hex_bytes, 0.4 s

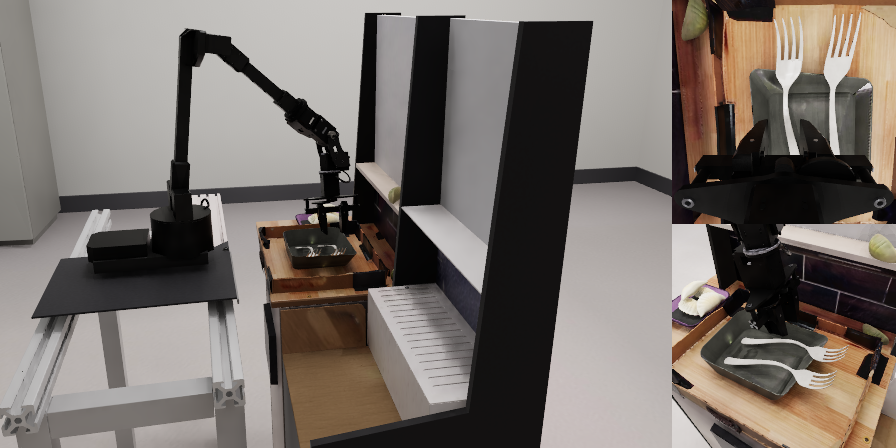R -6 385 1090, 6 98 -21, -99 3 -17, 27. Camera 451, 0 33 94, 100 0 0

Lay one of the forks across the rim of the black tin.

82280981D806885698876
